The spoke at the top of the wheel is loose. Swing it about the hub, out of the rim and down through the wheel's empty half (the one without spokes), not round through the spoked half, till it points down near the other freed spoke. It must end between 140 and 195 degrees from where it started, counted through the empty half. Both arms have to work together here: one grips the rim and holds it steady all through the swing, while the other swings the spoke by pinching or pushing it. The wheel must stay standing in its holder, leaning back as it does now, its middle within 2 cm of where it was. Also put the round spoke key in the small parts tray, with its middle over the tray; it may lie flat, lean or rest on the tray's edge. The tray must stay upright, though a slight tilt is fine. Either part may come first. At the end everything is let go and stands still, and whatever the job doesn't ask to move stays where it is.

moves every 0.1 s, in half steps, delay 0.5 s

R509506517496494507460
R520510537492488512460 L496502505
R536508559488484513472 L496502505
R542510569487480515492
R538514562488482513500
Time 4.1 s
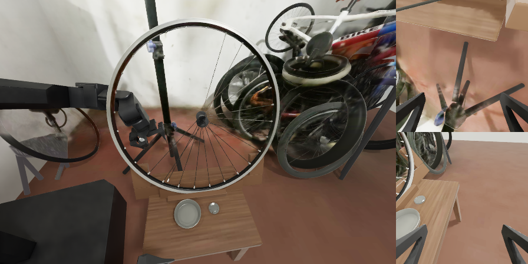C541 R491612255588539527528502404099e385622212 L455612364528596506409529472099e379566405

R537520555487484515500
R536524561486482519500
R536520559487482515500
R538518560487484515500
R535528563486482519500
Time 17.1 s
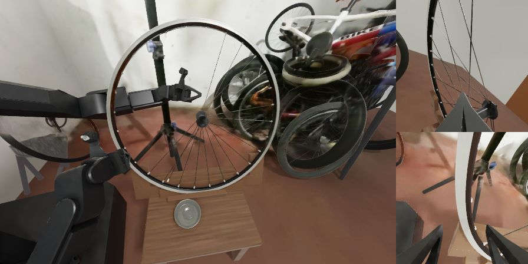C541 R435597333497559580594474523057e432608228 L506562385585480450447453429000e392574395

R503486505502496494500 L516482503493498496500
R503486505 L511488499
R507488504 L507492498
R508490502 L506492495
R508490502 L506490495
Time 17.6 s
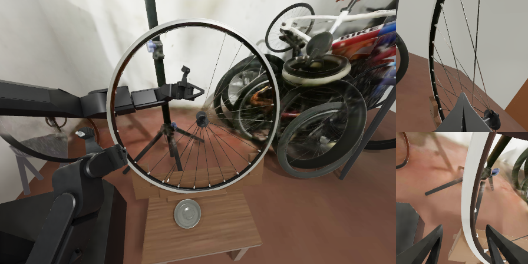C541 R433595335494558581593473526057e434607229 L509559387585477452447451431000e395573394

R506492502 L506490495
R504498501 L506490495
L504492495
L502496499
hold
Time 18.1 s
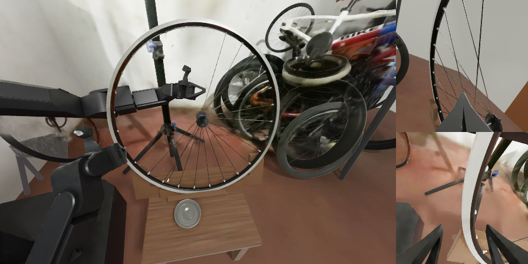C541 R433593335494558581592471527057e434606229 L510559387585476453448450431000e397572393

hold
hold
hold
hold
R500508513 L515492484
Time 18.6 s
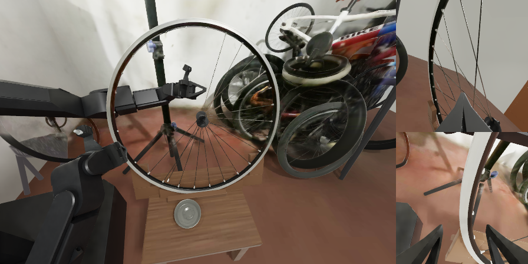C541 R433593335494557582592471527057e435606230 L511557387585475453447450431000e398572393

R500516527499500502500 L531484468499500502500
R500526540 L549478456
R499530544 L553478456
R501526532498502501487 L546492472
R500520519498502501487 L530504484
R502512507498502501460 L514508494
R501510502498502501464 L507504490
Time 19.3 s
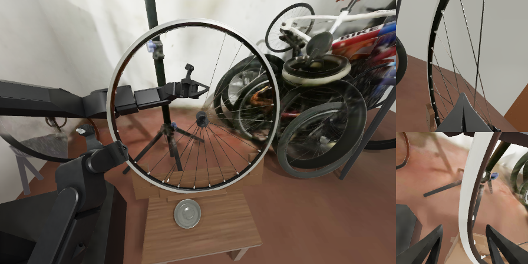C541 R433594340493557582592471527057e435606232 L515554383585474454447449432000e401571391

R499506502498500499476 L504502489
R498506501500500500487 L502502488
R498504501500500500487 L502502488
R498506499498500499487 L501504490
R498506499 L492500491
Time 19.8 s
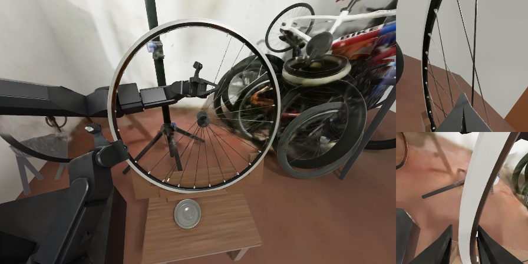C541 R433598344494557582592472527020e434606236 L522552380585474455448448432000e408567387

R498504501 L481496492502504501500
R498504501 L466486494502510492500
R498504501 L460484494500514487500
R498504501e507494496 L456484495500514487500
R498504501e507494496 L451486497500514487500
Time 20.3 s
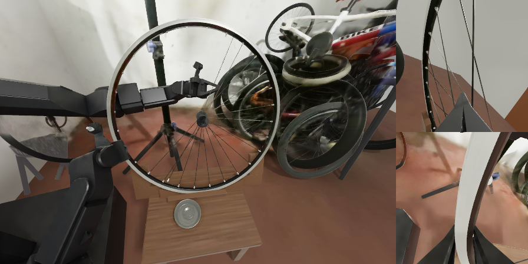C541 R433598344494557582592472526021e434606236 L523553380586475455449448431000e408567388

R498506499 L432486496500518485500
R498506501 L422488495501518484500
R498506501 L444490500502510488500
R498506501 L445496496503510490500
R498506501 L431504494504512489500
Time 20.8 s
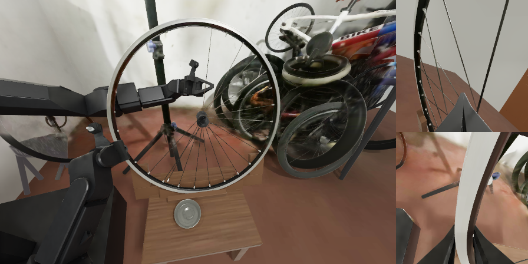C541 R433598344494557582592472526021e434606236 L514550379579471446439453436000e404568390

R498506501 L430508491504510489500
R498506501 L436520491502508492500
R498504501 L433528486502508492500
R498504501 L440530490501506496500
R498504501e509494497 L446540486503504497500
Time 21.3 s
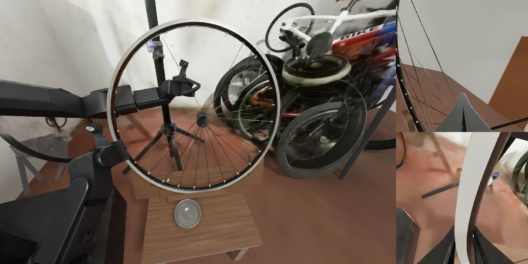C541 R433598344494557582592472526021e435605236 L500550375568465435427461444000e397573392

R498504501e510494495 L446542484506502495500
R498506501 L453544483
R498504501 L459550483504502501500
R498504501 L463554478506500500500
R498504501 L472550483
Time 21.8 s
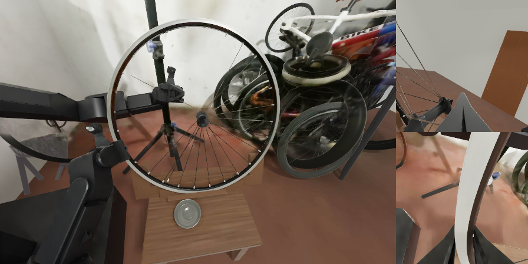C541 R433598344494557582592472526021e435605235 L487555369561463429421467449000e388580394

R498504501 L477554480502498501500
R498504501 L485558473504498499500
R498504501 L487552473500500500500
R498504501 L494560477501498504500
R498504501 L503560484505494506500
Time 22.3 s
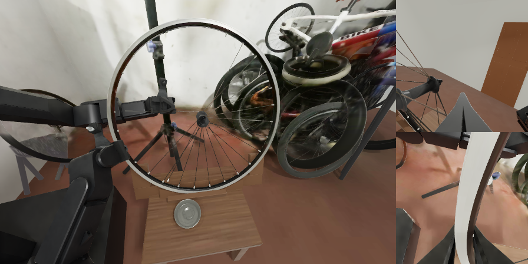C541 R433598344494557582592472526021e436604235 L479567363559467427420470448000e381587392

R498504501 L507556485501494504500
R498504501 L501540496499494504500
R498504501 L505532504497494503500
R498504501 L505532504501494504500
R498504501 L510534503498494506500
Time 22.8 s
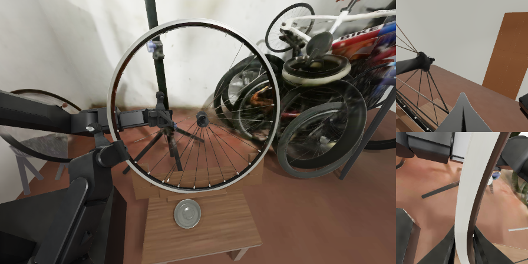C541 R433598344494557582592472526021e436604235 L478579354559472424419474447000e379594386

R498504501 L506530502499494504500
R498504501 L504528507499494504500
R498504501 L502524507499496504500
R498504501e509494497 L502526507499496504500
R498504501e509494497 L503524505499496504500
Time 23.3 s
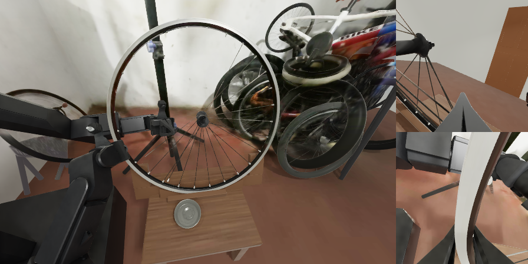C541 R433598344494557582592472526021e436604235 L481586350560474425421475445000e380598381

R498504501 L503522505499494504500
R498504501 L500518508
R498504499 L496512511e491498508
R498504501 L495512511e491496510
R498504501 L493518508
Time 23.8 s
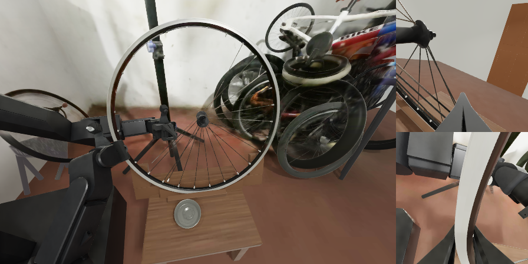C541 R433598344494557582592472526021e437604235 L483589349562475425422474443000e382599379

R498504501 L493512515
R498504499 L493512517
R498504501 L494512513
R498504501 L496508507
R498504501 L499502504
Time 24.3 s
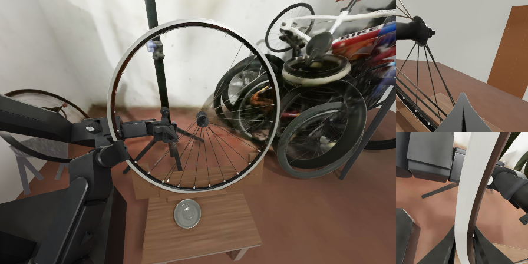C541 R433598344494557582592472526021e437604235 L483590347562474426422474444000e382600378

R498504501
R498504501
R498504501
R498504501
R498504501
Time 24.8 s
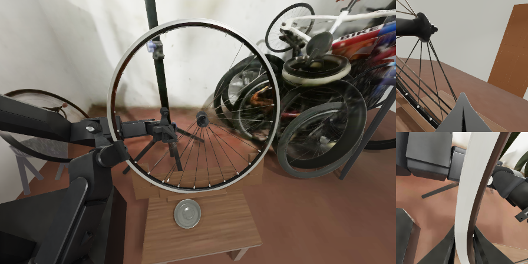C541 R433598344494557582592472526021e437604235 L483591349563475426423473443000e381600379

R498504501500500500538 L498496506
R498504501500498500538 L494492513
R500500494498500499530 L488482526
R507492485500502500510 L484478533
R505474476 L481476530
R506464468 L484478524
R511460470 L487480517
R511468478 L491484508
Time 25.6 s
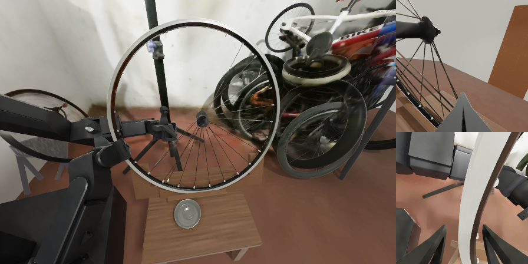C541 R432598344494558581592472528056e437603234 L482590353564475428423472442000e380599381

R510472482 L494484505501504498540
R509474484 L496486501501504498540
R511474485 L499490504502502499537
R509476486 L498486506501500498517
R509478486 L498486506501500498505
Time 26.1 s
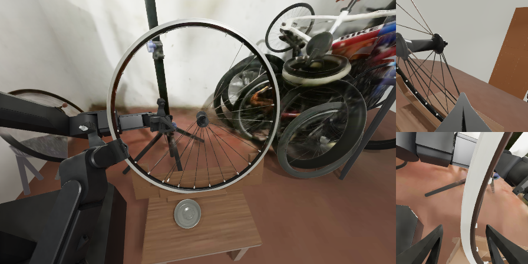C541 R432593340493558581592472528056e439603233 L478586360565476428424472441000e376595386

R509478486 L497486503e500484515
R510480486 L498486501e502484515
R510486488 L499490498
R509490490 L504484495
R507492492 L504486493
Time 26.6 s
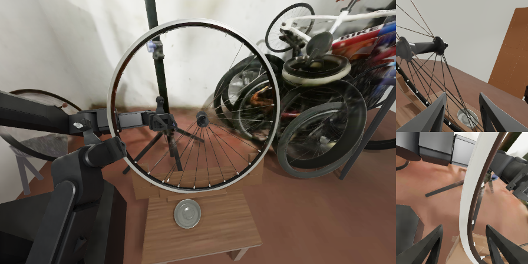C541 R432590338493558581592473528056e440602232 L477585362564476428424472442044e375594388

R507492492 L504486493
R506496495 L504486493
R503498497 L504486495
L503490497
L501496496
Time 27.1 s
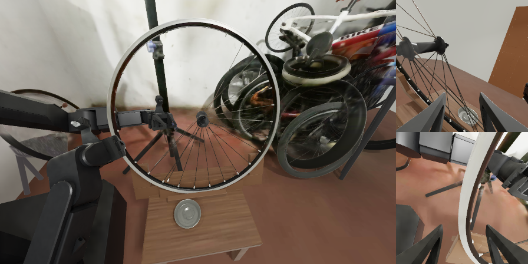C541 R432588337493558581592472528056e440601232 L476586363565477428424472441044e374592390

hold
hold
hold
hold
hold
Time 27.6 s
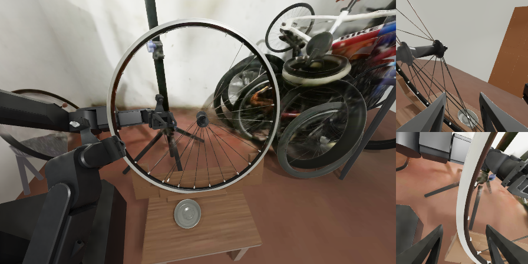C541 R433587336494558582592472527057e440601231 L476584362564476427423473442044e375592390

hold
hold
hold
hold
hold
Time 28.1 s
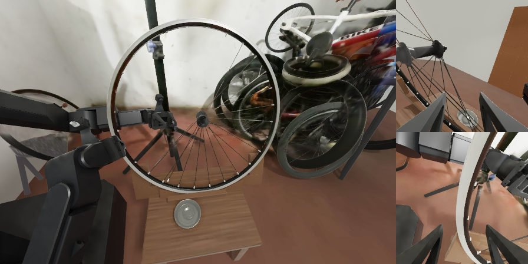C541 R433587336494557582592472527057e440601231 L476584362564476427423473442044e375592390

hold
hold
hold
hold
hold
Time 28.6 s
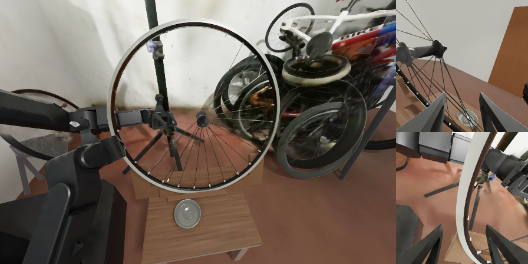C541 R433587336494557582592472527057e440601231 L476584362564476427423473442044e375592390

done
